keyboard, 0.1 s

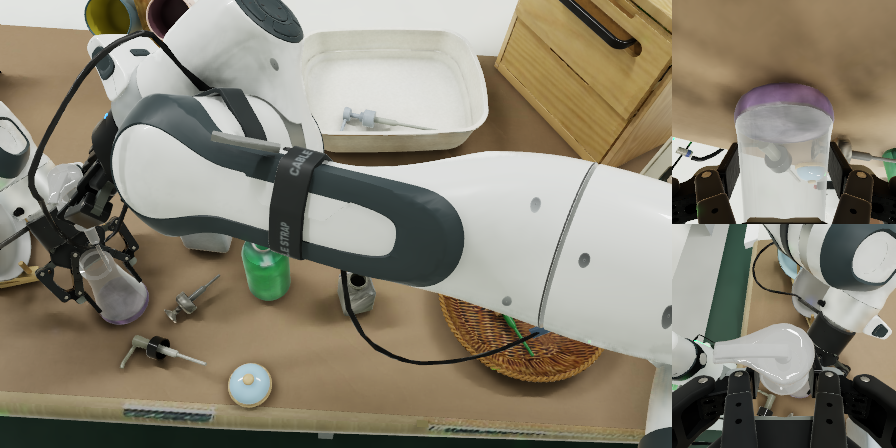R -277 544 352, -69 72 -7, 2 11 99, 41. L -307 810 355, 50 71 -49, 70 0 71, 69. Camera 851, 3 86 52, 100 -4 0

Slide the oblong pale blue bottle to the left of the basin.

R> a4 f1 s1 i1 x40 L> x40
